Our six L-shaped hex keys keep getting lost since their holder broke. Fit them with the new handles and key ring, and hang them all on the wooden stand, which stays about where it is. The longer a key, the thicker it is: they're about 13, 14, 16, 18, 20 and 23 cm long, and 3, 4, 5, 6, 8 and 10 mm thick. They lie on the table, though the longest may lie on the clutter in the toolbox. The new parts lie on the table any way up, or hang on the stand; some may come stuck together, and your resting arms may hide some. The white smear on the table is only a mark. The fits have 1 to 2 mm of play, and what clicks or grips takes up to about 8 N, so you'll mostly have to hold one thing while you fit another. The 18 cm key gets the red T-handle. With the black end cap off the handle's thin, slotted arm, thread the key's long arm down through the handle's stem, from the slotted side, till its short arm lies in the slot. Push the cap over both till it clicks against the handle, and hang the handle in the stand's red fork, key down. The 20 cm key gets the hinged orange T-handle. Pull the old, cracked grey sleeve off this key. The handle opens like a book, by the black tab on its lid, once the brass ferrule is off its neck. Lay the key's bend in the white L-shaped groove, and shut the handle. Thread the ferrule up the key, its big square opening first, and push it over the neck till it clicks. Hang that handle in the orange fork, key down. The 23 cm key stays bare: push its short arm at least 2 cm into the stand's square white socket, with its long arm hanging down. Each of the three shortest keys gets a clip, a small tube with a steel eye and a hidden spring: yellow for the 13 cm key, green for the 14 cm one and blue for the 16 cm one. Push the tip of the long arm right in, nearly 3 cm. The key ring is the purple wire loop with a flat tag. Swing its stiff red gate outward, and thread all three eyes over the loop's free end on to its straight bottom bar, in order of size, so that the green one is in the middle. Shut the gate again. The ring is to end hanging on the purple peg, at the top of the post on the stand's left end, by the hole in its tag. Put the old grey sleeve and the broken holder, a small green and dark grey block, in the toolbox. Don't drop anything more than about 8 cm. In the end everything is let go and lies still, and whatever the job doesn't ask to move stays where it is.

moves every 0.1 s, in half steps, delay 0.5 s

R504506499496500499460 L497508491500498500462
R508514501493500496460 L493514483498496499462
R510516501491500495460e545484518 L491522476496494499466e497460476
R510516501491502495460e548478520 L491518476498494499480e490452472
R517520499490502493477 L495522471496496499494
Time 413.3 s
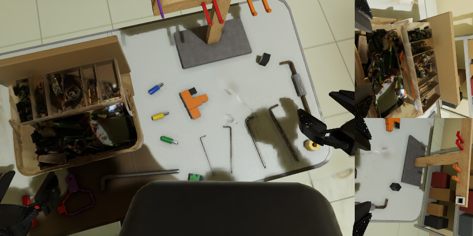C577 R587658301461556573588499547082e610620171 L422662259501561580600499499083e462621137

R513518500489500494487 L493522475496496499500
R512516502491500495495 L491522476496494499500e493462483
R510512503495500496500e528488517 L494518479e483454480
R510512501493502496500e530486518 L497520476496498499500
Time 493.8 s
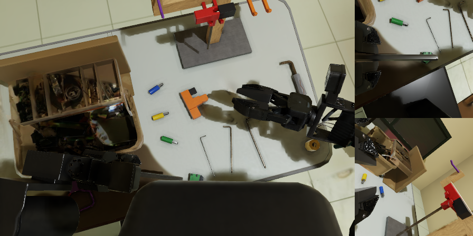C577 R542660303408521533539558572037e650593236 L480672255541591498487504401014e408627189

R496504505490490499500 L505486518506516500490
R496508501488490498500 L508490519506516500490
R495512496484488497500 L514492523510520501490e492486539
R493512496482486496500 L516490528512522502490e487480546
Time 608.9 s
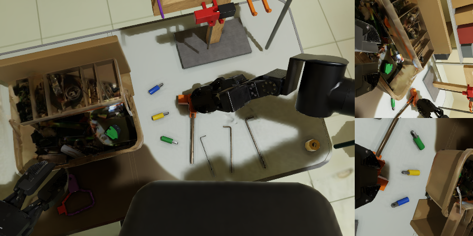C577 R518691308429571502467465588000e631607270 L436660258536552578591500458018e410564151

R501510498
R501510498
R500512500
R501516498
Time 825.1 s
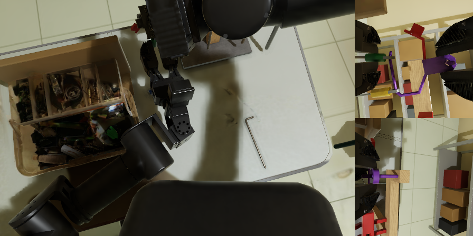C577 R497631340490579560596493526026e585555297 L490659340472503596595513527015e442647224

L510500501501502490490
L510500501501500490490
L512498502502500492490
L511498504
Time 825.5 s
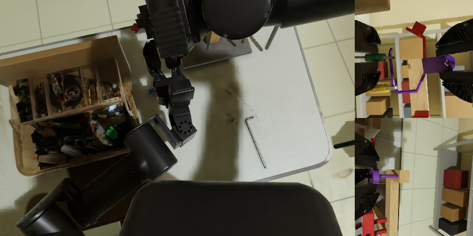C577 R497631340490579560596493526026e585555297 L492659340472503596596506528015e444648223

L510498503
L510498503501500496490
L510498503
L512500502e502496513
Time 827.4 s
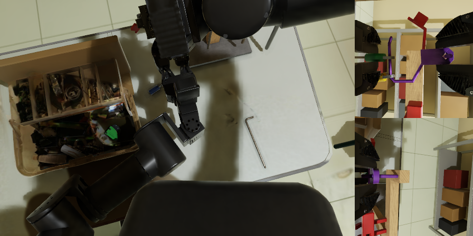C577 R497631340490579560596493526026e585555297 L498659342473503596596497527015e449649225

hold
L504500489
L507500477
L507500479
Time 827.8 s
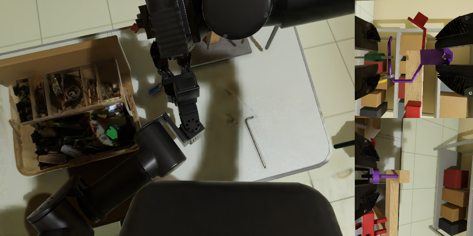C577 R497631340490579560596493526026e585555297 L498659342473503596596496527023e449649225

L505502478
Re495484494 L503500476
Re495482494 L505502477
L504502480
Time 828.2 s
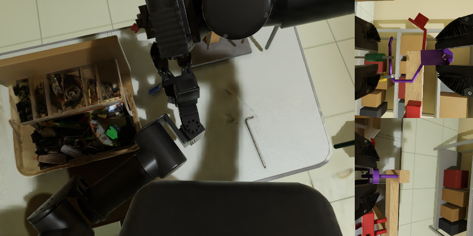C577 R497631340490579560596493526026e585555297 L498658340473503596596496528023e449649224

L504502480
L504502480
L504504482
L501502484
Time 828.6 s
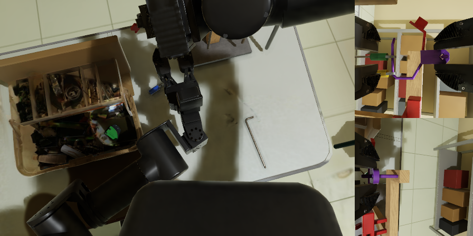C577 R497631340490579560596493526026e585554296 L500658336473503596596495527023e448650222

L500502485e504506480
L501502492e506506481
R503502499499502502490e499488496 L501504492
Re501488496 L501500492
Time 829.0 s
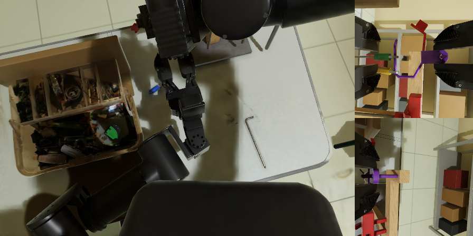C577 R497631340490579560596493526026e585553296 L501658333473503596596495527023e448650220

R502502501499500502490 L501498490
L501500490
R503502499499500504490 L501502490
R501502498 L501502490
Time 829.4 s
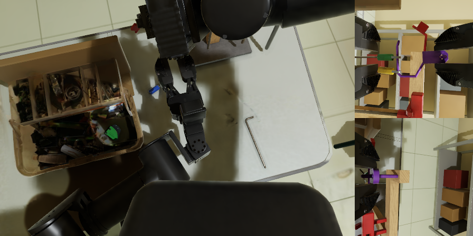C577 R497631340490579560596493525026e585553296 L501659330473503596596496527023e448651218

L502502488
R501502498499500504490 L502502488e506506481
L502502488e507506479
L499502489
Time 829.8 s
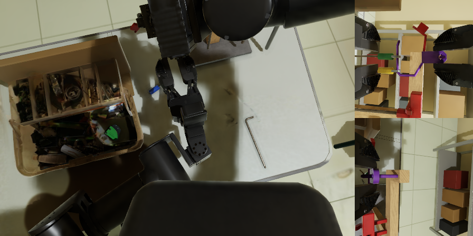C577 R497631340488579560597495525026e585552296 L502658329473503596596495527023e449651217

R501502498499500502490 L500500494
R501502498497500510490
R499502497495500515490
R501502498497500510516
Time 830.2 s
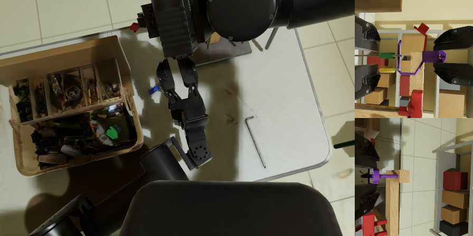C577 R497631340487579560597497526026e586552296 L502659326473503596596496527023e449652215

R501502498499500502516
R501502498498500499514
R496496499500500500507
R495492503
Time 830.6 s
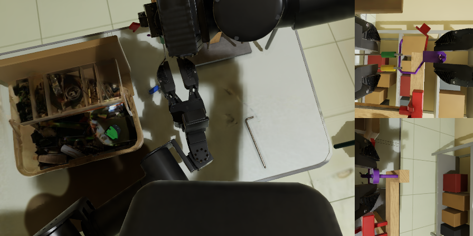C577 R497631340483579559597502526026e588553296 L502659325473503596596496527023e449652213

R497492503
R497496501
hold
hold
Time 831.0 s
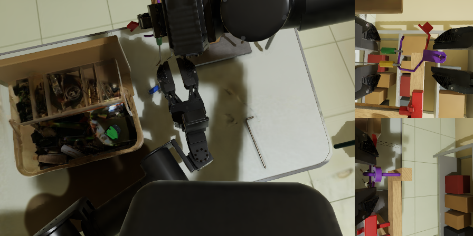C577 R498633340482580557597503526039e590554296 L502659325473503596596496527023e449652213

hold
hold
hold
hold
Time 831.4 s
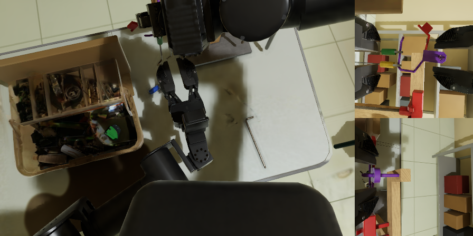C577 R497632340482579558597504526040e590554295 L502659325473503596596496527023e449652213

R502490492
R504480487
R505474483
R505480485
R507484485500500500484 L506510495496506505500
R511486487498500499484 L511520493493510508500
R511486487498500499487 L513526494493512508500
R509484486500498500495e515504499 L514526494493512508500
R509488486e513506498 L511522493496512507500
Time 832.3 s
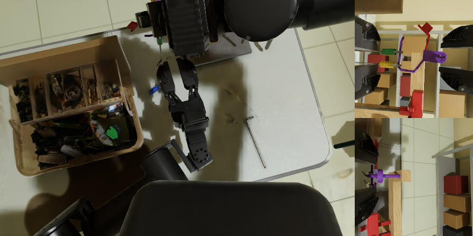C577 R498628338481579558597504526040e591552295 L502659325473503596596496527023e449652213

R515496486497498497500 L510516495496510505500
R524500484494498494500 L508514496496508505500
R530498486495496494500 L509514497496508505500
R530498486495496494500 L508516496496508505500e496500492
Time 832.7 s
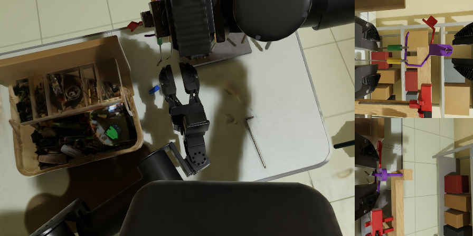C577 R499625336481580557597504526026e593551294 L504663324479506598598502521023e446652212

R530500486495496494500 L508514496496508505500e496500492
R530500486495498494500 L503514497496506505500
R530502486494498494500e525510495 L505514497496506505500
R528502486495496494500e525512495 L508514496496506505500
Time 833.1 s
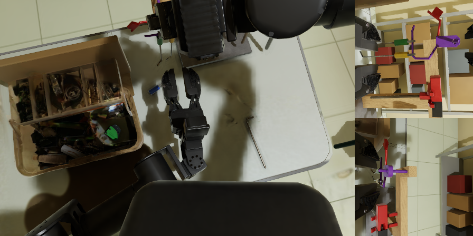C577 R503624333482581555596503527026e597551293 L506666323485508599599507514023e444651212

R526506485495498496500 L508514496496508505500
R526510483495498496500 L507514498494508505500
R526510483493498496500 L507514498494508505500
R528512484493498496500 L507512498497508503500
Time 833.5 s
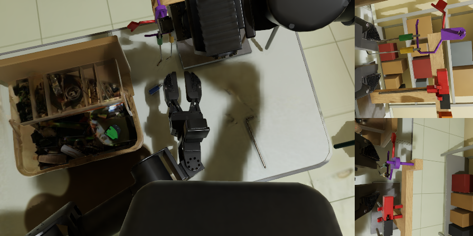C577 R508623330484584552596501529026e601551291 L508669322490510599599511509023e442651211

R528512486495498496500 L505514497496506505500
R528514484495498496500 L507514498496506505500
R527512481495496494500 L509512497496508505500
R526512483495496494500 L507512498494508505500
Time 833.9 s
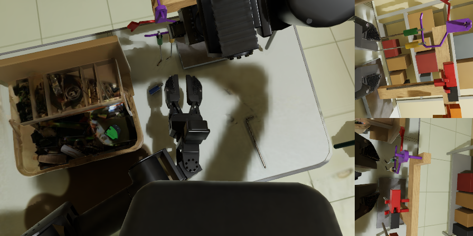C577 R513624328485586549595499530026e605552290 L509673321495513599599515503023e440650211

R524514483495498496500 L505512497494508505500
R524518483493500496500 L504508499497506503500
R524520483493498496500 L504510499494506505500
R524520483495498496500 L504510499494508505500
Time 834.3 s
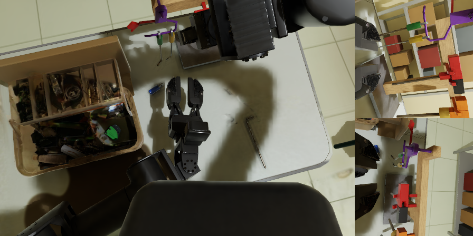C577 R518626325486588545595499532026e609553288 L510675320499515599598519498023e439649211

R523520482495498496500 L504508499494508505500
R523520482495498496500 L504510499494506505500
R524520483495498496500 L506508500495506503500
R525522481495498496500 L504510499497506503500
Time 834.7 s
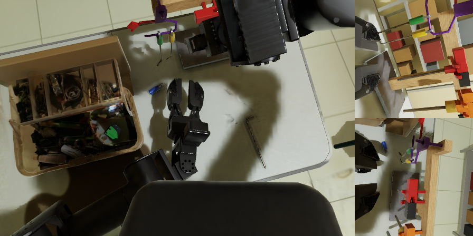C577 R522629322488590542594498533026e612554287 L512678319503519598597522493023e437648212

R523522482495498496500 L503508499496506505500
R521522481493500496500 L503508499494508506500
R521522481493500496500 L504506501492508504500
R523524482494498498500 L501504503495506503500e496498499
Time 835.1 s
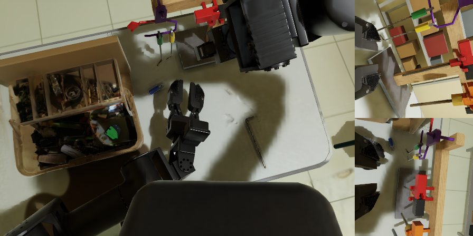C577 R526632319489592539594497534026e615555286 L512680319507523597596525487023e435648212

R523524482494498498500 L501504503495506503500e498500499
R521524479495498496500 L499506502494506505500
R519522479495498496500 L499506502494506505500
R521522481495498496500 L501504503494506505500
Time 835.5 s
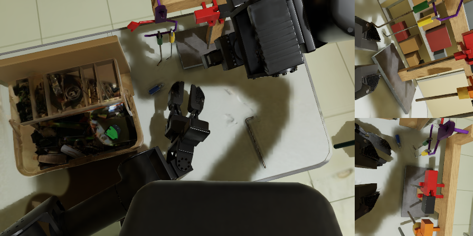C577 R530635316490593535594497534026e618557285 L513682318511527596594527481023e434647213

R520524483494500498500 L501502503494504505500
R521524481494500498500 L499500504494504505500
R519526479494498498500 L498500506495506503500
R519524481495498496500 L498502506495506503500
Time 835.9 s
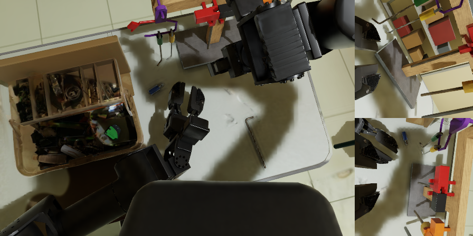C577 R534639313491594532593497535026e620559283 L514684318515531594592529475023e432646214

R519524481495500496500 L498502506494506505500
R519524481495500496500 L501500504492506504500
R519526481494498498500 L498500506494504505500
R519524481494498498500 L498500506495504503500
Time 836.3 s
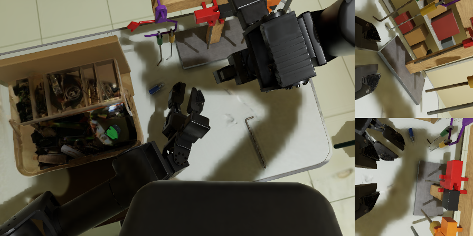C577 R537643310492595529593497536026e623561282 L514685318517536592590531471023e431645215

R519524481494500498500 L501500504493506502500
R517524480 L498498506494506505500
R517526480494498498500 L496496507494504505500
R515526480492498498500 L498498506492504504500
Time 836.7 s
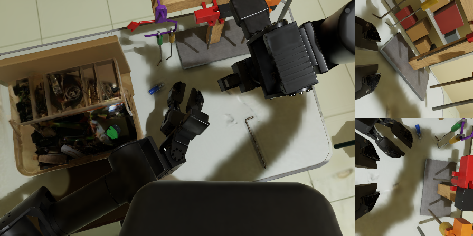C577 R540647307493596526593496536026e625563281 L514686318520541589588532465023e430644217

R516526482 L498498506493506502500
R518526483496500499500 L500496506495506503500
R517526480494500498500 L498498506494504505500
R517524480494500498500 L498498506494504505500
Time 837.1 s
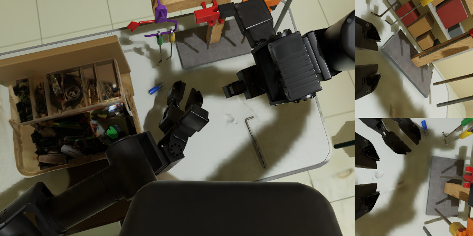C577 R544651304494597524593497536026e627565280 L514687318522546586586533460023e429643220

R515524480 L502496507493506502500
R515526480494500498500 L500496506493506502500
R515528480494500498500 L498494508495504503500
R514526481494500498500 L498496506493504502500
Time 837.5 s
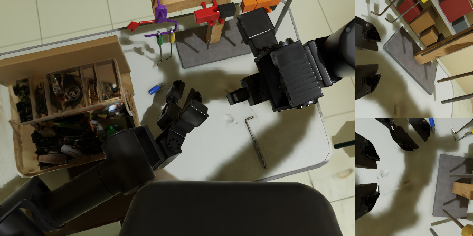C577 R546656301495598521593497537026e629568279 L513688318524551583583534455023e428641222

R515526480494500498500 L501496504493504502500
R514526481 L500494506493504502500
R515528480494500498500 L500496506492506504500
R513526479494500498500 L498496508494506505500
